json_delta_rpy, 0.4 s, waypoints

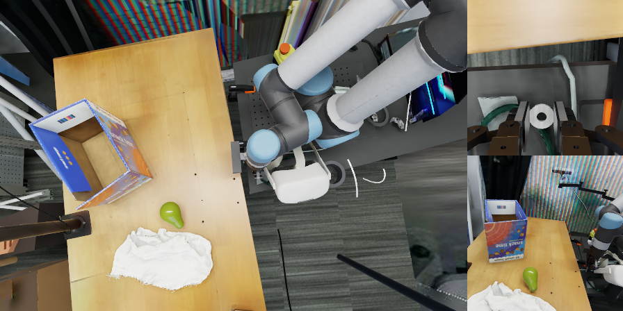R 172 213 -6, -1 0 -100, 0 -100 0, 19. Camera 254 340 899, -1 -17 -98, -100 8 0

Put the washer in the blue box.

{"arm": {"position": {"x": 100.8, "y": -15.5, "z": 116.9}, "rotation": {"roll": 0.3, "pitch": -0.7, "yaw": 6.5}, "grip": 0.00}}
